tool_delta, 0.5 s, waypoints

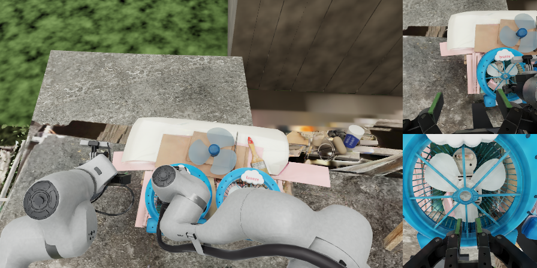R -99 1030 256, 3 100 0, 100 -3 -1, 22. L -287 773 288, 3 88 47, 100 0 -6, 85. Camera 1209, 0 87 49, 100 0 0

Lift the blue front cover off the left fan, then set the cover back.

R501494535503499501498
